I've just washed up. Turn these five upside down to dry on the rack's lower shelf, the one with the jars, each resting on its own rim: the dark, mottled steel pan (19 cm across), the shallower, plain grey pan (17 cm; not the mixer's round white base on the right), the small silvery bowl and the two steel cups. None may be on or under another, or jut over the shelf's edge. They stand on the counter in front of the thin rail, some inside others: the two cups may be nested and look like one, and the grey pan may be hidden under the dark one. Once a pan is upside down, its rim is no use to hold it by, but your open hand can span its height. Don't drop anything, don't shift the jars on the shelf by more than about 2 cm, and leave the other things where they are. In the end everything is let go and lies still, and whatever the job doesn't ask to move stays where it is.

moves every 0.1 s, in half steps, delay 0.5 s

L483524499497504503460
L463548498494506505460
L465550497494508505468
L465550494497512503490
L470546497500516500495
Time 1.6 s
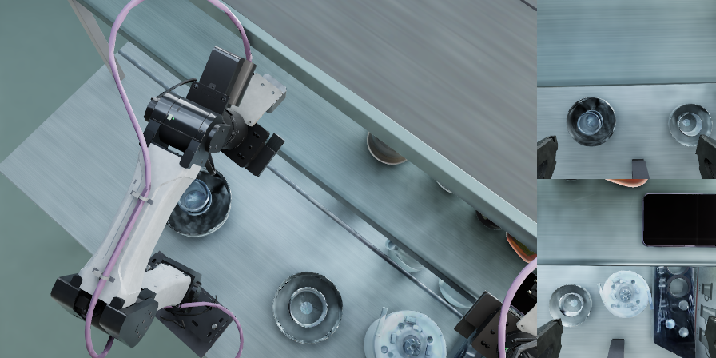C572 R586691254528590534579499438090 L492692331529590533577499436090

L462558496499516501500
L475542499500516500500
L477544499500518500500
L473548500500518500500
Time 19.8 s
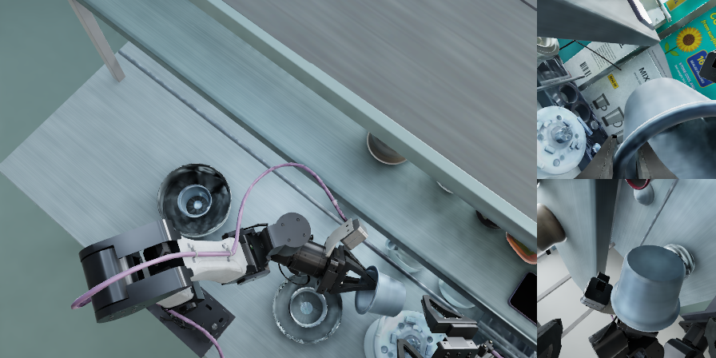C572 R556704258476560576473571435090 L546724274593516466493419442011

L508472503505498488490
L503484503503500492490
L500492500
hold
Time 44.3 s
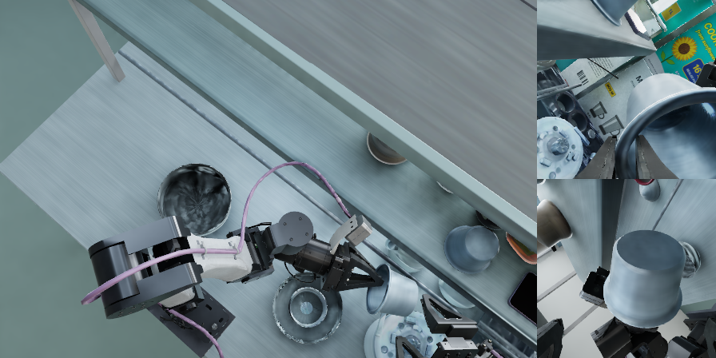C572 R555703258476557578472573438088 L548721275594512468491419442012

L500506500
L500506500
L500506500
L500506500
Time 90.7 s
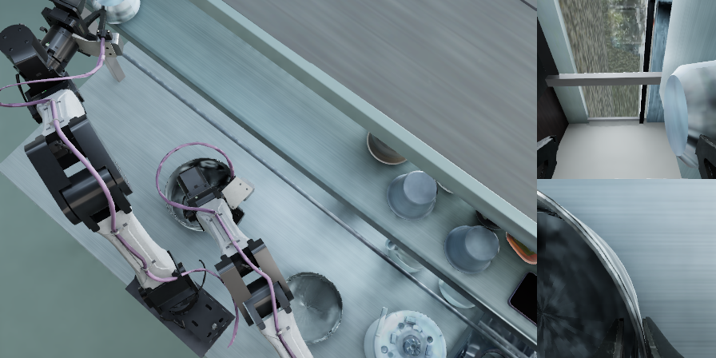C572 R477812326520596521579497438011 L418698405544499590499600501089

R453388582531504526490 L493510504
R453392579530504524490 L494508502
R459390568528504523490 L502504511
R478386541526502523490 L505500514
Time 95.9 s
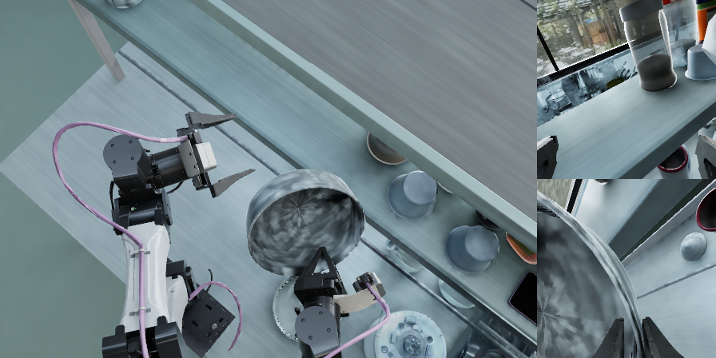C572 R524716286511537592535586462011 L490695326595500532531527409089

R552434502540526518490 L548492433465518491500
R551438500540526518490 L545490439465516491500
R550442499539524516490 L542490441465514491500
R541446498537522515490 L538492450467510490500
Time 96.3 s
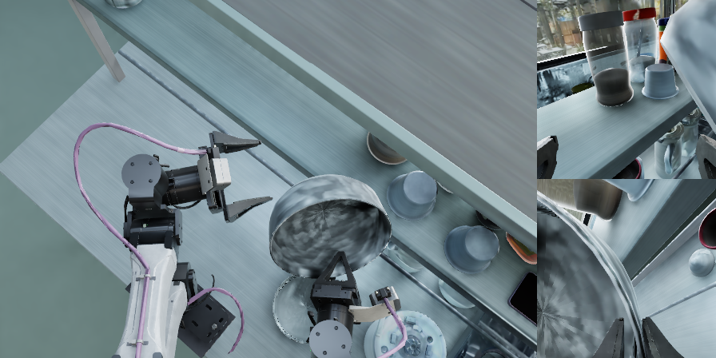C572 R533712283521527594526591468011 L500693312599499516516510402089

R535452501533518513490 L535494458469508493500
R528452502532516512490 L529496469475504493500
R521454505529512509490 L515500487482500495500
R518458505528510507490 L512500489486498496500
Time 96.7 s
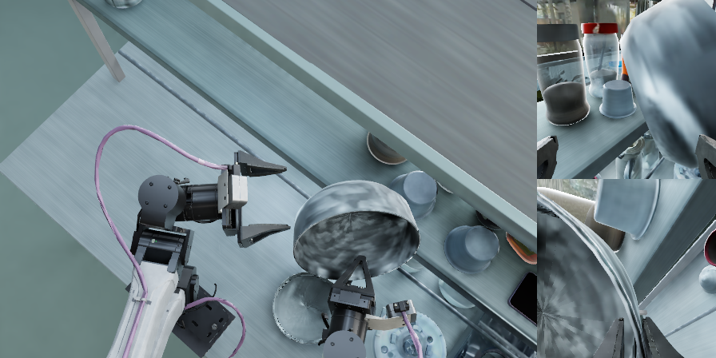C572 R540710281530520593518595473011 L508690300600496502502497400089

R518460505527510506490 L509500486489500497500
R518462505527510506490 L511500482492502497500
R515460505527508506490 L510498481493502495500
R515460505527508506490 L508500485493500495500
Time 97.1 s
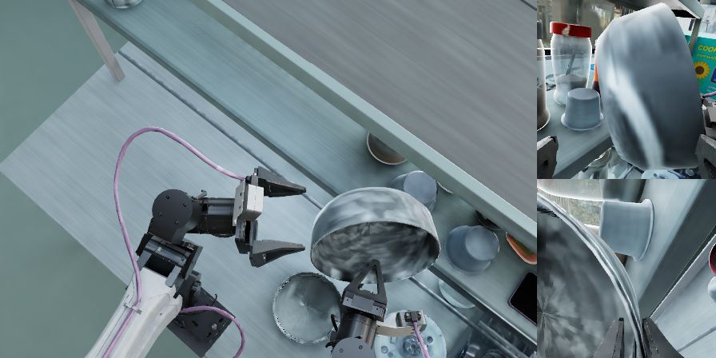C572 R544709280535518592513596477011 L513688294600493495494485401089

R515458505527508506490 L507500483495500497500
R512458505527508506490 L508500485495502497500
R511460506525506504490 L506502486
R509460508525506504490 L503502492
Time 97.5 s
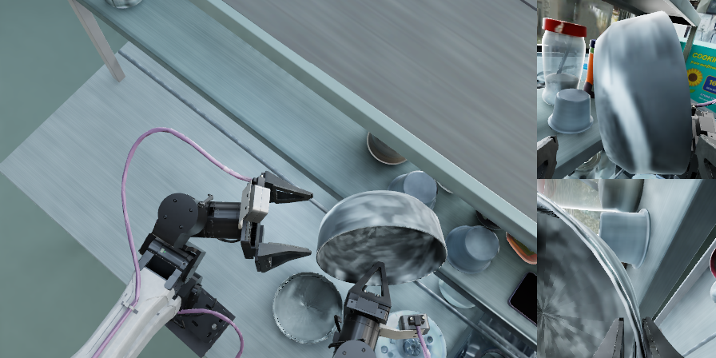C572 R546710279538516591511597478011 L516688292599491494493478403089

R508458509522506504490 L499504496
R505458509522504504490 L497504497
R505456509522504504490 L497504497
R505456509522504504490 L498504494
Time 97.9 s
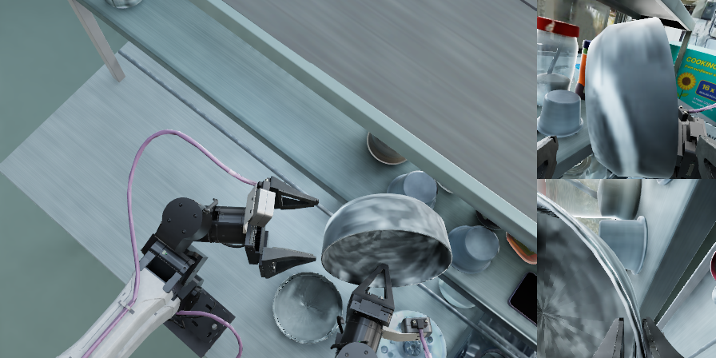C572 R548710279539515591510597479011 L517687289599490493490475404089

R505458509521504503490 L498504494
R504460507521504503490 L498504494
R502462506520502501490 L499504496
R501464504517502501490
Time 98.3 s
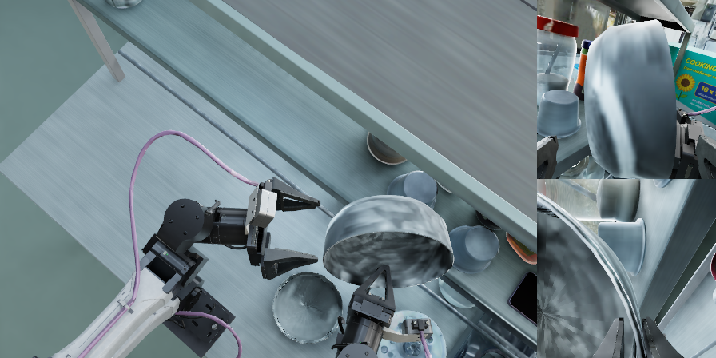C572 R548710278540515590509598480011 L518687289599490493491474404089

R500472503514500501490
R500482503508500500490
R499492501
hold
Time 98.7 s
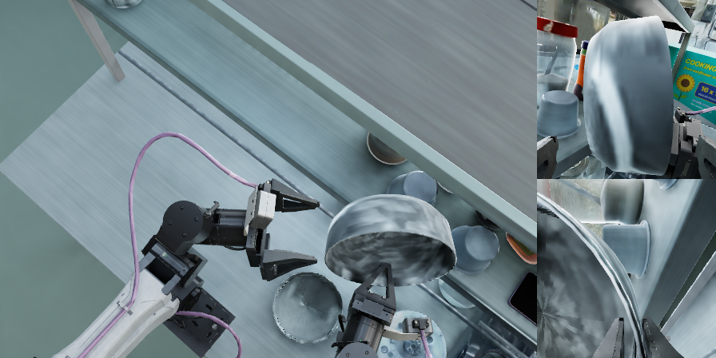C572 R549709279541512590508598483011 L518687289599489493491474404089

hold
hold
L512504492506494500500
L521506484513488499500
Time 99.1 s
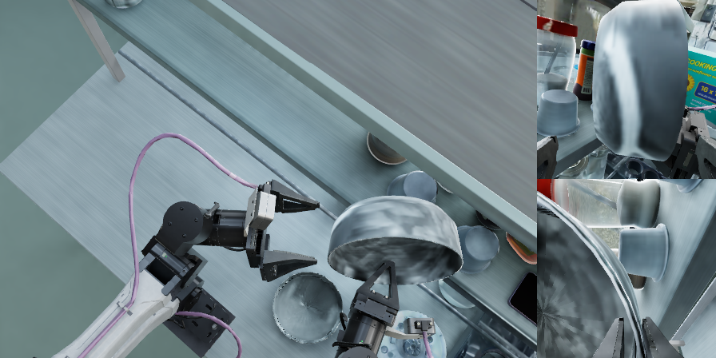C572 R549705279542507590507599489011 L518687288599489493491474404089

L535504488511488501500
L536504508510486502500
L535502525505484503500
L531494526506486500500
L525478516509490495500
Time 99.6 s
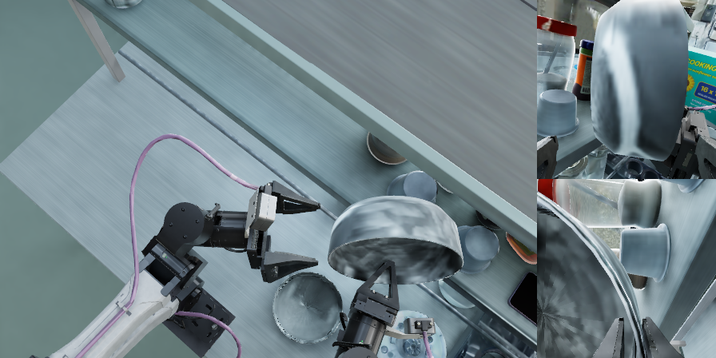C572 R549705279542506591507599490011 L518687287599489493490475404089

L521464508510494491500
L518458508511494488500
L511454506512496487500
L512454505512496487500
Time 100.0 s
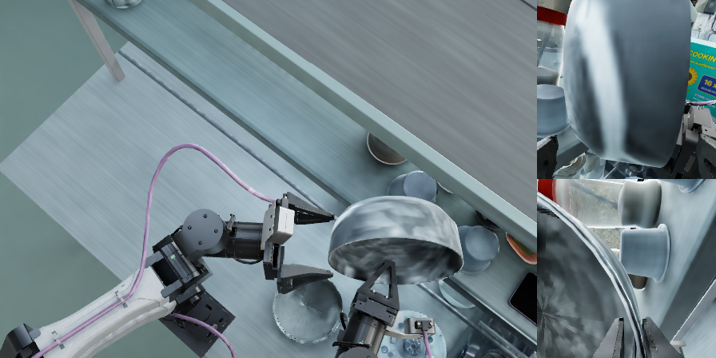C572 R549705279542506590507599490011 L524691285600493494493475403089

L514452504512498487500
L515454502511498488500
L508456503511498488500
L503456503511498488500
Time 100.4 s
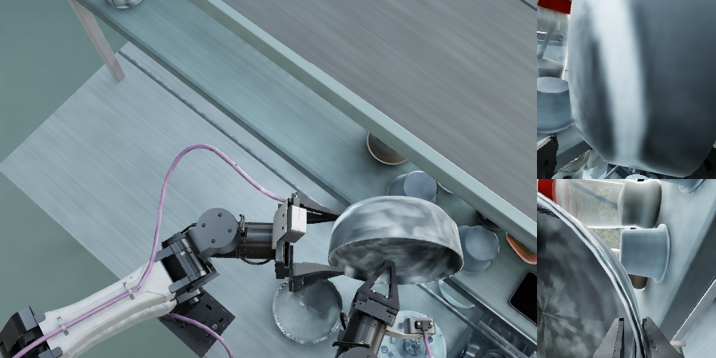C572 R549705279542506590507599490011 L528693286600496497496474403089

L500456503511498488500
L501456501511500488500
L501458501511500488500
L500464500509500489500
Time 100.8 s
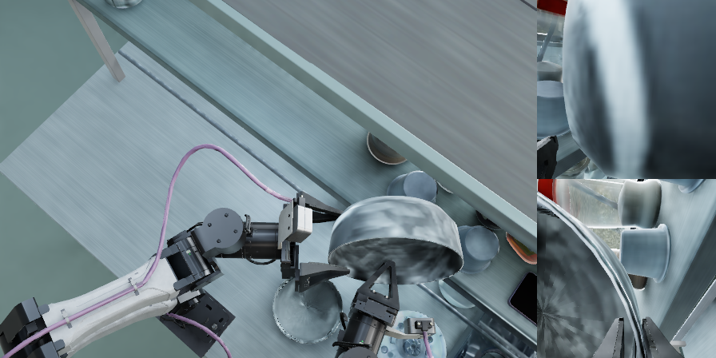C572 R549705279542506590507599490011 L530693286600495497496475403089

L500480500505500493500
L500494500
hold
hold
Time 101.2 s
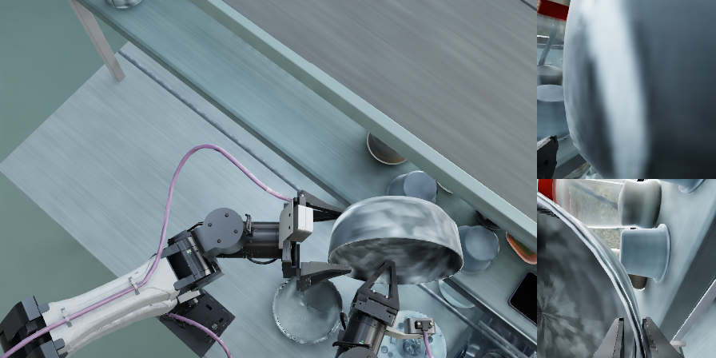C572 R549705279542506590507599490011 L530691286600494498497477403089

hold
hold
L500502500499500501466
L500502500499500501466
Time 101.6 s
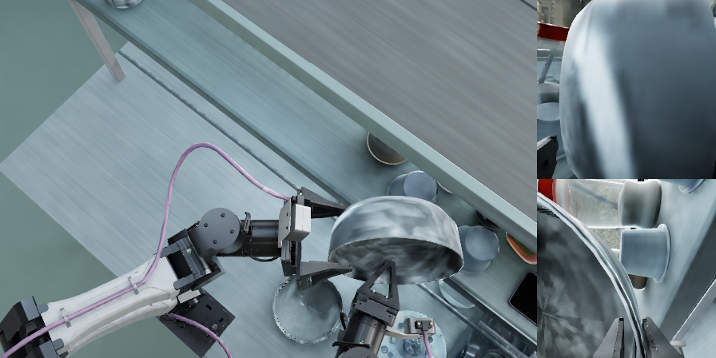C572 R549705279542506590507599490011 L530687286599489498496480402089

L500502500499500501481
L501502501499500501487
L500502500499500501487
L500502500499500501487
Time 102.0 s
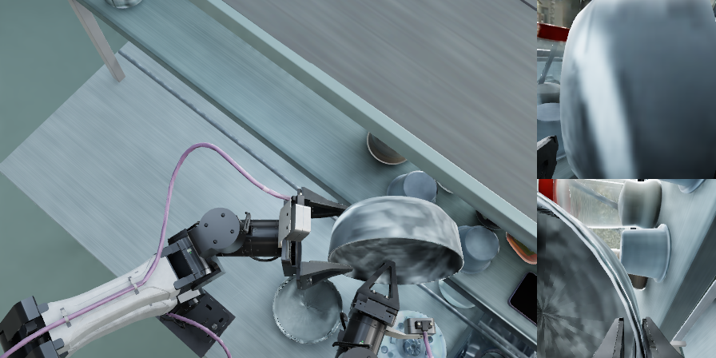C572 R549705279542506590507599490011 L530687286599489498496480402082

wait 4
R500500500500500500530
R500500500500500500530
R500504500497500500523
R500514500493500498500 L499492499
R501514501493500498500 L499490499
R500514500493500498500 L499490499
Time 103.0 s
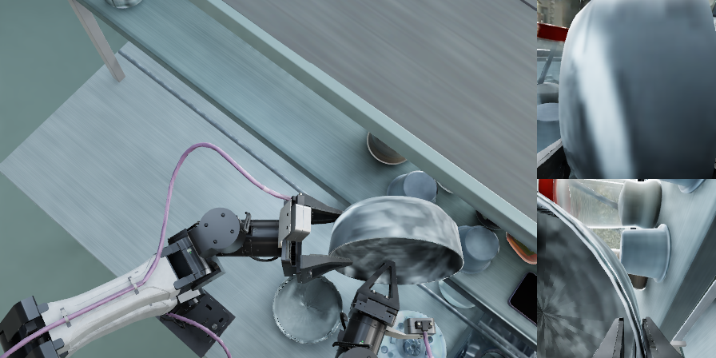C572 R549705279542506591507599490014 L530687286599490498496480402069

R487512474493500498500 L499492499
R476510446493500498500 L499492499
R474510435493502498500 L500492500
R467528460484492491500 L500494508506494498490
R467552490470484484500 L500500518504490499490
R468574515460476476500 L491496529513484499490
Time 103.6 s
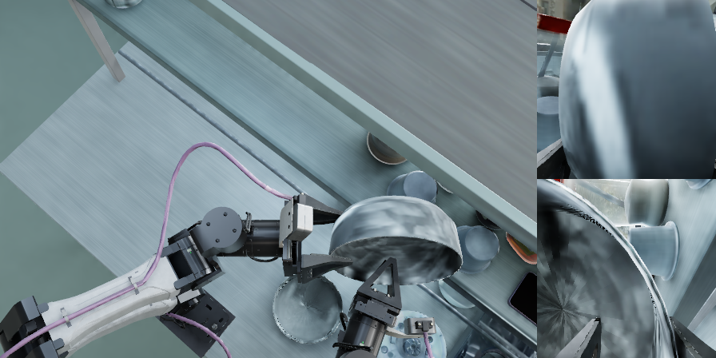C572 R549703279541504591507600493040 L530688286600492498496478403069

R464588529453468472500 L480484534519482497490
R462598536449462470500 L461472543532480493490
R465606536445460468500 L447462542540480491490
R464620529441458470500 L434446534552486486490
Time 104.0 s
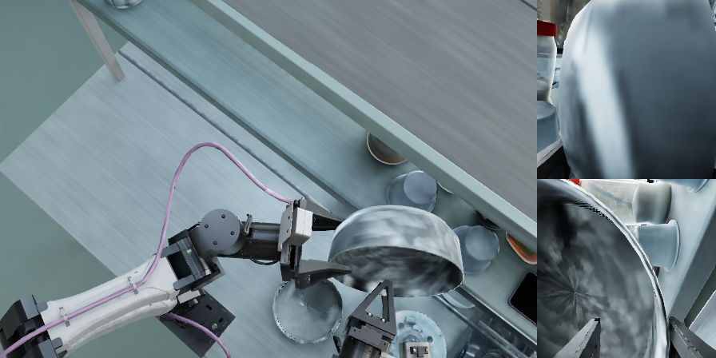C572 R545701271541502591507600495041 L530687283599491493491477403069

R465630523438456469500 L431434516560496484490
R467634514437456471500 L435432505566502487490
R470634508437456471500 L442440501567506491490
R469634501438454472500 L449448503565508498490
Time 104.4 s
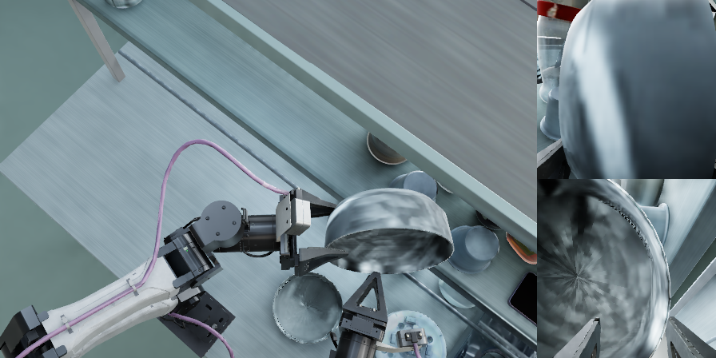C572 R543706275532508594517597486041 L527693292600498506506482402069

R469630495439454474500 L453452507566506502490
R468622488442454474500 L455448510569506505490
R468614485445456474500 L458444513570506510490
R473592481454466482500 L476444494559512506490
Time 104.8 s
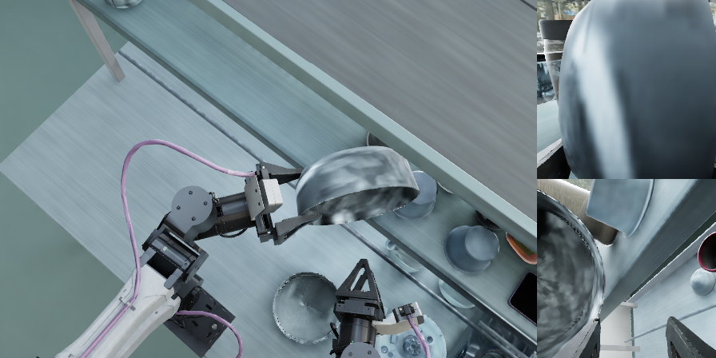C572 R541716280520523595533590471041 L516691306597497525525501403069

R474592477456466483500 L476440497559512509490
R475592474456466483500 L471434504562508512490
R479592473457472485500 L478430496559512512490
R475598469454470485500 L471430510561506515490
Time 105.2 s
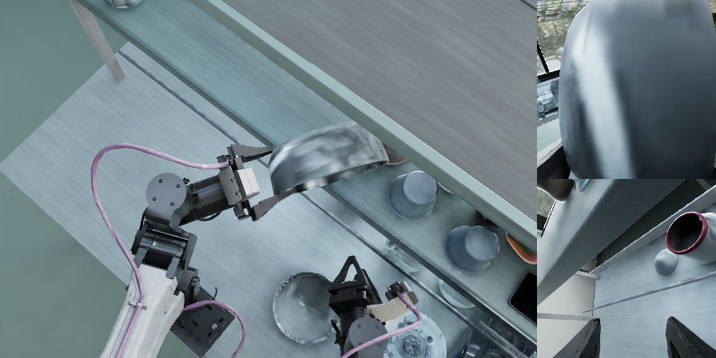C572 R539729283509542590550577460041 L505691316593497536535521409069

R475598466454468482500 L469434514561506518490
R475592466457470485500 L477442507556508517490
R474596462457468485500 L471448515554504519490
R473598460454466485500 L468450521555504523490
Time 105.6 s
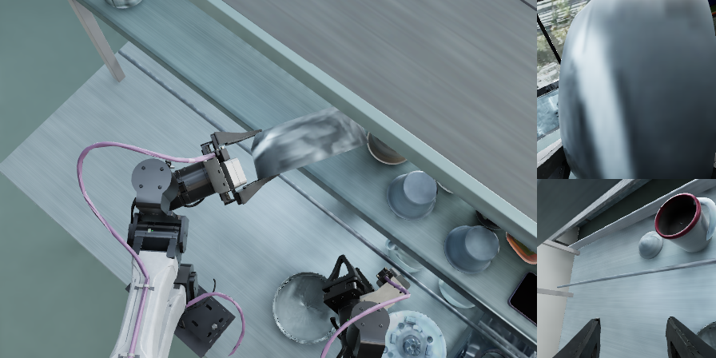C572 R536738284500554584564564458041 L497691325591498542540538416069

R475592460457470488500 L474452515548506521490
R473596457455468486500 L467456524550502523490
R472600453455464486500 L466460525551502524490
R472596450455466489500 L473464521547504523490
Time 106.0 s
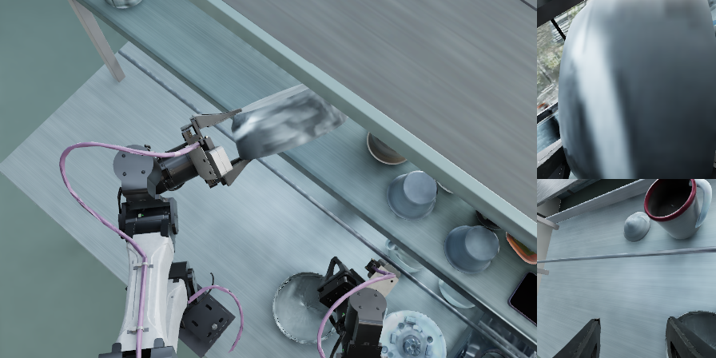C572 R535745285497562579573555459041 L491689331588497547542552425069

R473600446454464490500 L469468528545500524490
R475600445454462490500 L467468529548500527490
R476594443455466492500 L473468524544502525490
R480598438455466492500 L467472532542498527490
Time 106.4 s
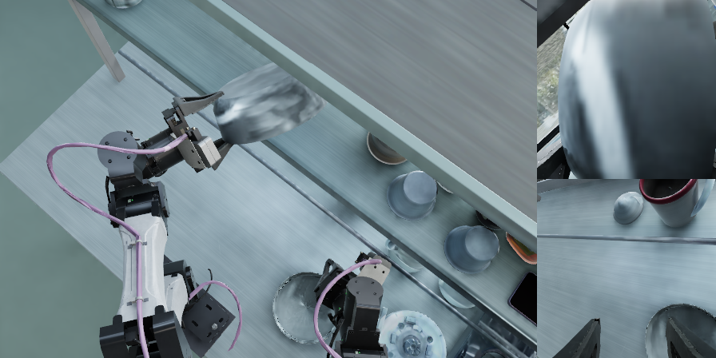C572 R534753285493570571581545463041 L483688339586497552540567437069

R484598437452464492500 L465476536542498527490
R485594435454466493500 L468476534538498525490
R490596431452466494500 L464482538538496525490
R493596423451466493500 L464482540538494528490
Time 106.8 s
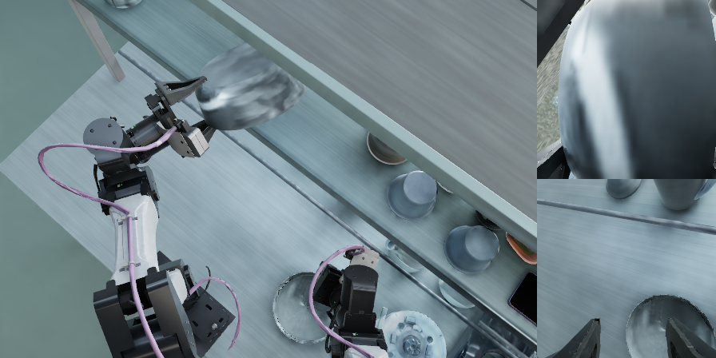C572 R532763285489579560590534472041 L474689348582497558536580453069

R496596420449468494500 L464480543537496526490
R498594416448466496500 L458484549535492528490
R499592412446466497500 L455488551534490526490
R501594405444466497500 L454492554532490527490
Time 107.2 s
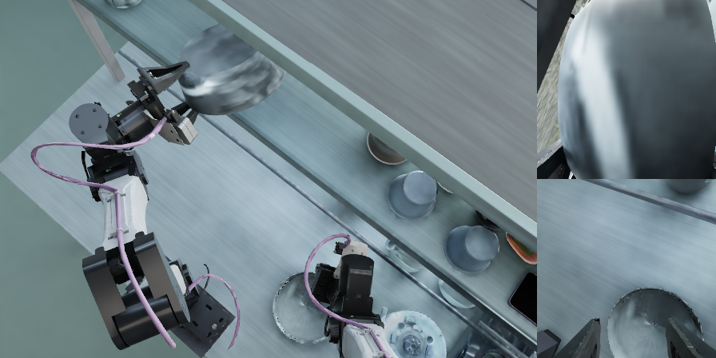C572 R531770286487584553594527481041 L468691355578498562531588465069

R492578400448474498500 L472484535527496521490
R492574395446474500500 L473484532526496520490
R498572395445472498500 L470486535526498523490
R505580397442470498500 L465492545527498524490
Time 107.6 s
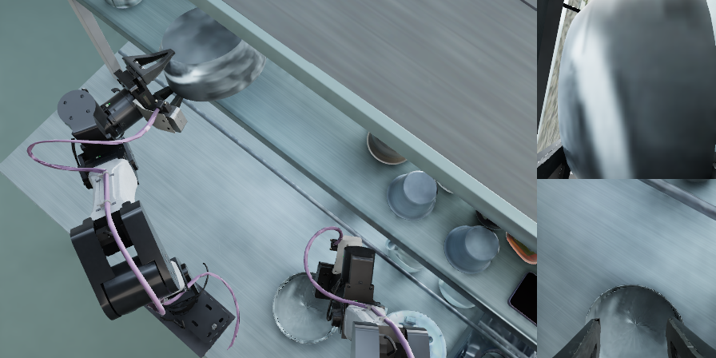C572 R533779288486588545598519491041 L460694364574499568523595477069

R501572392443476500500 L472488535523498520490
R501568387442476498500 L482496524519500515490
R501564384442476498500 L492496512519504512490
R502562385442476498500 L499494511519508512490
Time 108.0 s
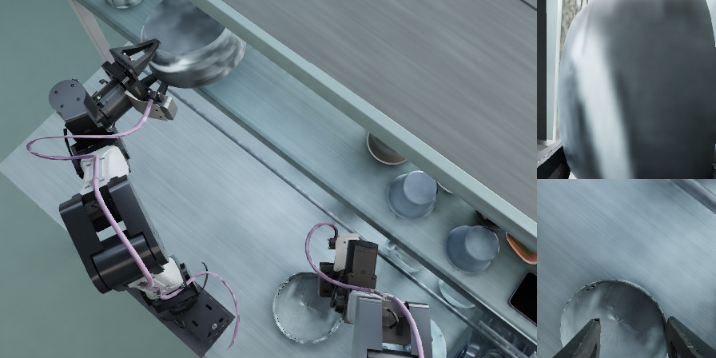C572 R535785288486592537599514502041 L452699372567500574515598486069

R501560384443478500500 L501494507516508509490
R494552382446482503500 L503492503511508506490
R491548382446484503500 L506496500507510502490
R490546383447486504500 L509500498504510499490
